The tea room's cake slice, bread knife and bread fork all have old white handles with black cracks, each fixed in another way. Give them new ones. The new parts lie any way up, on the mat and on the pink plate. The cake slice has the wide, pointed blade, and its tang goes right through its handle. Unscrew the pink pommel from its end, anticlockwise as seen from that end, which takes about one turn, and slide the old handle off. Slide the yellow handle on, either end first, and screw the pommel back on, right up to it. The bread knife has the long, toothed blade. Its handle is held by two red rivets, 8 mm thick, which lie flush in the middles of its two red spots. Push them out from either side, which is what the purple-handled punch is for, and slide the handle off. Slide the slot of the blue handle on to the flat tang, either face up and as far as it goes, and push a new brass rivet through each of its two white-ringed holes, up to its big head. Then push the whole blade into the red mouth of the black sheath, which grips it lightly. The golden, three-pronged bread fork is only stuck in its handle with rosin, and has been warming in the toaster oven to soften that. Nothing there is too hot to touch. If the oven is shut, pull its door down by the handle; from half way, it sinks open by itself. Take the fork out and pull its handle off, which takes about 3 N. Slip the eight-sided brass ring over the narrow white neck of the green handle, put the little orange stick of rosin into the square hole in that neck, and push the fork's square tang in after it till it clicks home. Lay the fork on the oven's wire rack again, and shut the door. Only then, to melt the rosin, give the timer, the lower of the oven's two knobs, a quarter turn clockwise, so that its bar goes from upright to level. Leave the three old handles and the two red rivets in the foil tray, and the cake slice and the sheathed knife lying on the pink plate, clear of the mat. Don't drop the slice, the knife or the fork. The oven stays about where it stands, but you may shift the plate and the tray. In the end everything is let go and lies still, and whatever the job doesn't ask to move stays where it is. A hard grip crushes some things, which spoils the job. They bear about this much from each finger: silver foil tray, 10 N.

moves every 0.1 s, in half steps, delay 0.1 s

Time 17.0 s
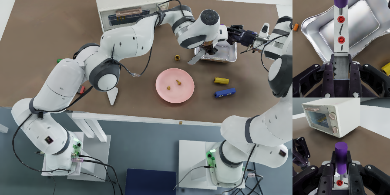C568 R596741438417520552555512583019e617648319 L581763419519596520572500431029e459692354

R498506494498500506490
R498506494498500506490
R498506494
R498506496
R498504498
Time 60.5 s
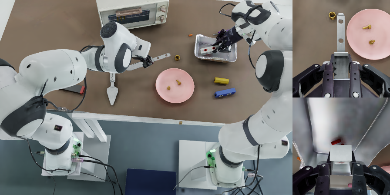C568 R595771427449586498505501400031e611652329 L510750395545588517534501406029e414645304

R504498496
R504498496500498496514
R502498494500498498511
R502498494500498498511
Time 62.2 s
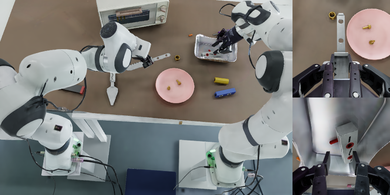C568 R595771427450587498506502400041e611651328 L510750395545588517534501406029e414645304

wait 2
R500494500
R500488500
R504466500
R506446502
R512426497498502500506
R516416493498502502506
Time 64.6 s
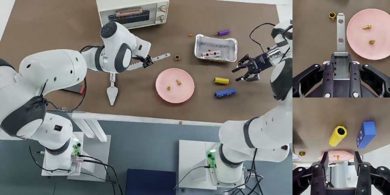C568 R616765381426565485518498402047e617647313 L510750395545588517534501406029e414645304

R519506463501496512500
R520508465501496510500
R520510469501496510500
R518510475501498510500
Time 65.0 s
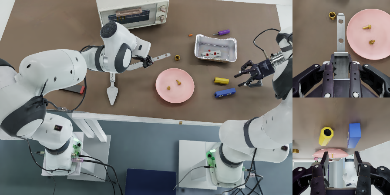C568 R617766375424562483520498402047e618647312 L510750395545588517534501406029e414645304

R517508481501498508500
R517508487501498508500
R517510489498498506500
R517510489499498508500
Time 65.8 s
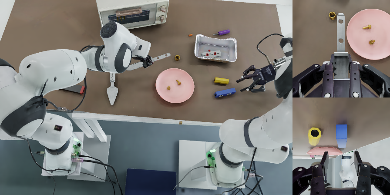C568 R619766370421559482521499402047e619647312 L510750396545588517534501406029e414645304

R512510503
R510510505
R510510505
R510510505
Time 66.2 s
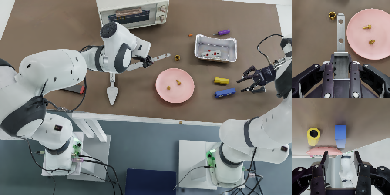C568 R620767369421559482522499402047e619647312 L510750395545588517534501406029e414645304

R509506507
R507502510
R503500510
R501498508
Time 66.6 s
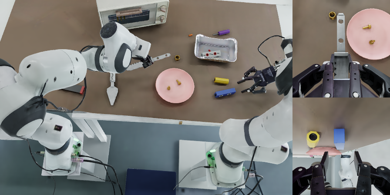C568 R621768370420557482522499402047e620648314 L510750395545588517534501406029e414645304

R498496504
R498496500
hold
hold
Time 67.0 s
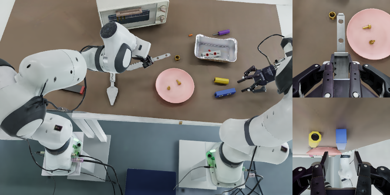C568 R621768370420557481522499403047e621648315 L510750395545588517534501406029e414645304

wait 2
R496498500
R496498500
R496498500
R496498498
R494500498
R492504499
R486514497
R478524496
R471534494
R470542496
R476538500
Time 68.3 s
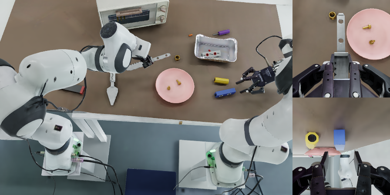C568 R618770369420557480523498403047e621648315 L510750395545588517534501406029e414645304

R478538502
R480536503
R482536505
R484532505
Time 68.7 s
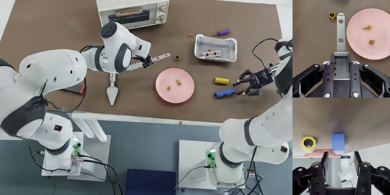C568 R616773368420557481522498402047e620648315 L510750395545588517534501406029e414645304

R486532505
R486532507
R484536507
R486532507
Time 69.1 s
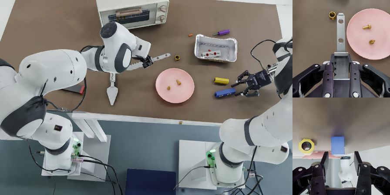C568 R614775368420557481522499402047e620648316 L510750395545588517534501406029e414645304

R488532507
R490528507
R493526509
R493524509
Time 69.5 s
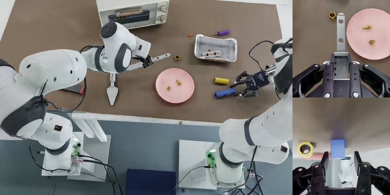C568 R614776367420557481522498402047e620648316 L510750395545588517534501406029e414645304

R495522508
R495522508
R495522508
R494520506
R498514502
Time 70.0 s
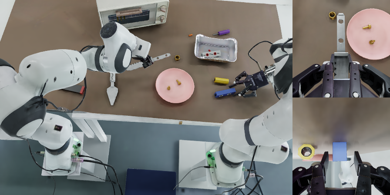C568 R613778368420558482522499402047e620649317 L510750395545588517534501406029e414645304

R500506502
hold
R504496502
R504496502
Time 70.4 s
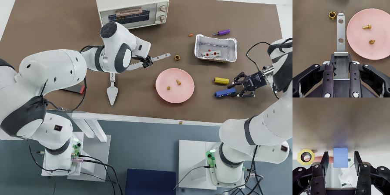C568 R612779368420557481522499402047e621649319 L510750395545588517534501406029e414645304

R504496502
R502496502
R500496502
R500496502
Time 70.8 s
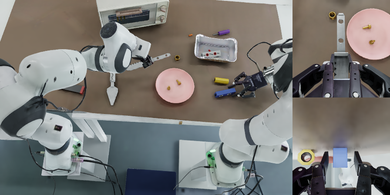C568 R613779368420558482522500402047e621649319 L510750395545588517534501406029e414645304

R500496502
R500496502
R500496500
R500496500
R500496500
R500496498
R500496498498502500460
R498496498498502500460
R498496498498502500460
R498496498498502500470
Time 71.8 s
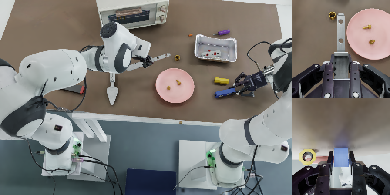C568 R613779368420558482522500402022e621649319 L510750395545588517534501406029e414645304

R498496498498502500477
R498496498498502500477
R498496498498502500477
R498496498
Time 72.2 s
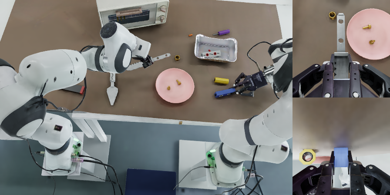C568 R613779368420558482522499402022e621649319 L510750395545588517534501406029e414645304

hold
hold
hold
R500492498 L500498500
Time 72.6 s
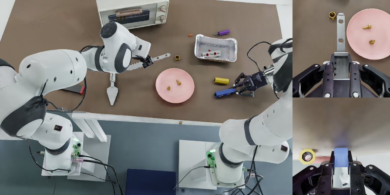C568 R613779368420557482521499402022e621649318 L510750395545588517534501406029e414645304

R500486498 L500496500
R498466500498500500490
R496450500
R490432507488500499490
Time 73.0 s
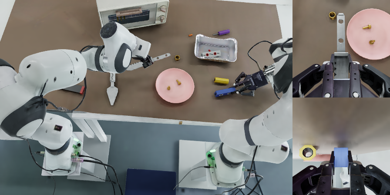C568 R612774369419556482520498402022e619648316 L510750396545588517534501406029e414645304

R489422513482500497490
R481420521470498496490
R474424526460496495490
R468434530451494491490
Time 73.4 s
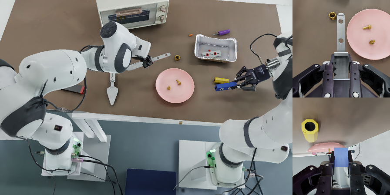C568 R608762371418552479517487402022e617647312 L510750396545588517534501406029e414645304

R464442535445492492490
R461454541443490490490
R461466545443490490490
R458484555443490490490
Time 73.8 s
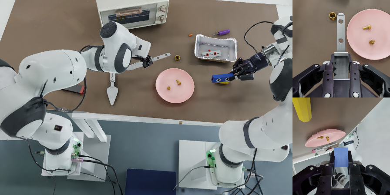C568 R600749376419548465516461409022e616647315 L510750396545588517534501406029e414645304

R452496564441490490490
R447504572441490490490
R441508578441492490490
R438508581441492490490
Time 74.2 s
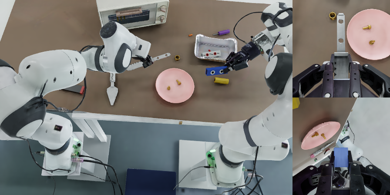C568 R591745383423541451515437424022e616651324 L510750395545588517534501406029e414645304

R438508581443490488490
R438506581443490486490
R438506583445488486490
R438508583447488484490
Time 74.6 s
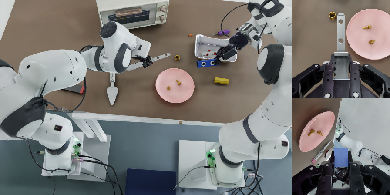C568 R581741391427531439511417445022e615658338 L510750395545588517534501406029e414645304

R438510583447486484490
R438518581447484482490
R436526581447484482490
R438538581451484481490
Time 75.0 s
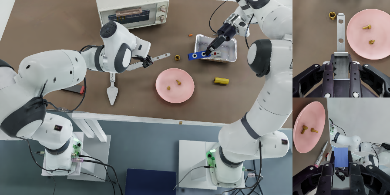C568 R571738400433521428504405469022e613668350 L510750395545588517534501406029e414645304

R441546574455484483490
R458546559467486488490
R463544549473488490490
R469540540477490494490
